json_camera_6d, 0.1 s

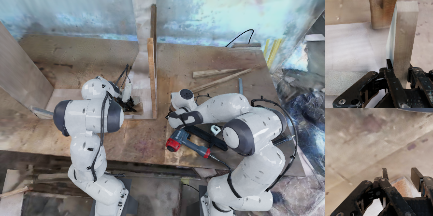R 52 55 1197, -21 37 90, -62 66 -42, 43. L -192 8 1209, 56 48 68, -6 84 -54, 23. Camera 1141, 1 -54 -84
{"right": {"position": [0.052, 0.055, 1.197], "rotation": [0.755, 0.649, -0.091, -0.620, 0.663, -0.418], "gripper": 0.043}, "left": {"position": [-0.192, 0.008, 1.209], "rotation": [0.830, -0.262, -0.493, -0.057, 0.838, -0.542], "gripper": 0.023}}

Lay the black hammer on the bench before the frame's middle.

{"right": {"position": [0.077, 0.039, 1.207], "rotation": [0.807, 0.586, -0.080, -0.556, 0.707, -0.437], "gripper": 0.043}, "left": {"position": [-0.175, 0.005, 1.214], "rotation": [0.827, -0.303, -0.473, -0.003, 0.840, -0.543], "gripper": 0.000}}
